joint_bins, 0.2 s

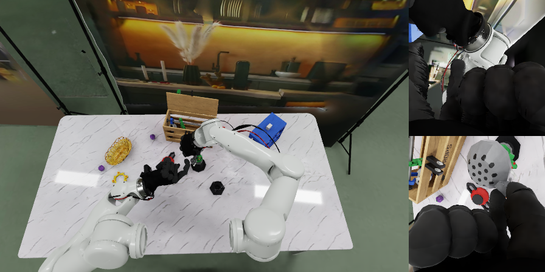R joints -24 -58 20 -101 -40 -43 50, 408 -23 224, -25 -26 -93, -45 -82 35, 8, tips 8 -136 187, 9 -166 189, 10 -130 121, 20 -128 110, 29 -125 98. L joints 114 -41 -80 -134 125 6 43, 313 34 352, 79 -46 -40, -3 -68 73, 39, tips -49 130 184, -45 190 185, -16 137 116, -2 136 108, 9 134 100. Camera -108 -41 1298, 50 -2 -87, -4 -100 0

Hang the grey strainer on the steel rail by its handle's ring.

131 129 123 128 128 130 124 0 128 128 128 128 128 128 128 128 128 128 128 128 128 128 128 101 127 154 149 168 126 135 109 128 128 128 128 128 128 128 128 128 128 128 128 128 128 128
